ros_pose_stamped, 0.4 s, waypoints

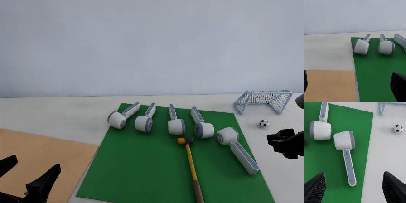R 248 -305 204, 71 -2 -70, 7 -99 10, 65. L 183 255 169, 95 -17 -27, -18 -98 0, 100. Camera 11 5 470, 81 1 -59, 2 -100 2
right_pose: {position: {x: 0.2479, y: -0.3050, z: 0.2040}, orientation: {x: 0.921, y: 0.052, z: 0.385, w: 0.034}}
right_gripper: {position: 0.0652}
left_pose: {position: {x: 0.1835, y: 0.2553, z: 0.1685}, orientation: {x: 0.793, y: -0.070, z: 0.603, w: 0.056}}
left_gripper: {position: 0.0998}

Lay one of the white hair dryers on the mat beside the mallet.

right_pose: {position: {x: 0.3224, y: -0.2985, z: 0.1079}, orientation: {x: 0.978, y: 0.144, z: 0.149, w: -0.013}}
right_gripper: {position: 0.0500}
